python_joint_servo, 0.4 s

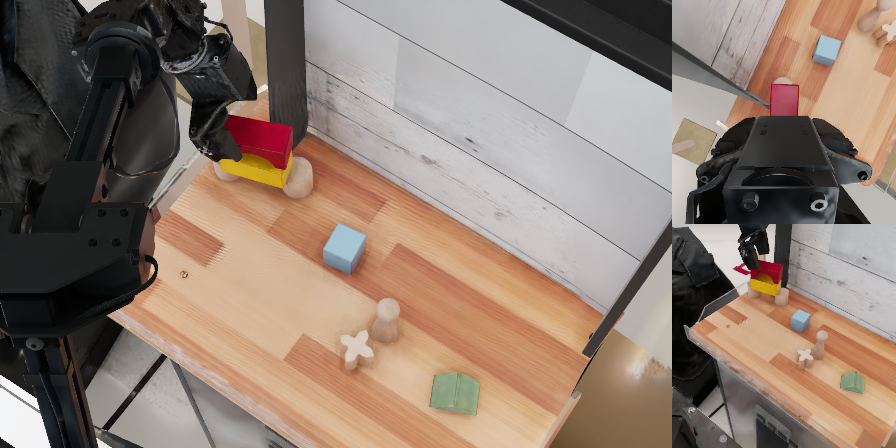R joints 32 25 -4 -17 72 104, 350 153 107, 12 -30 -95, -92 -39 0, 55. Camera 13 -169 869, 36 23 -90, 54 -84 0
arm.servo_j([0.567, 0.443, -0.064, -0.298, 1.264, 1.810])
arm.gripper.move(0.055)

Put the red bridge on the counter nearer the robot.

arm.servo_j([0.569, 0.475, -0.053, -0.300, 1.232, 1.845])
arm.gripper.move(0.056)
